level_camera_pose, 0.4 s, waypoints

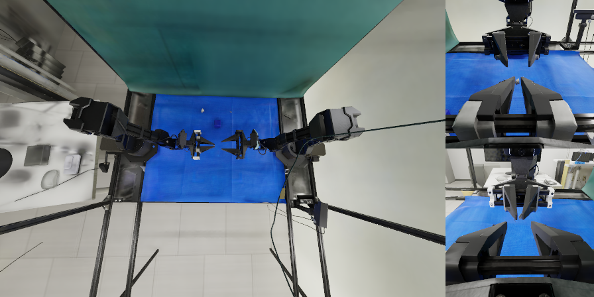R 40 631 151, -100 0 -2, -2 -2 100, 32. L -26 642 151, 100 1 -1, -1 0 -100, 4. Camera 786, 5 98 20, 100 -5 0
R510658288400500498498498600032 L493660288600501499499500400004

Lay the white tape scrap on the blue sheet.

R525653289400498500500499600034 L478673303595528511511501401000
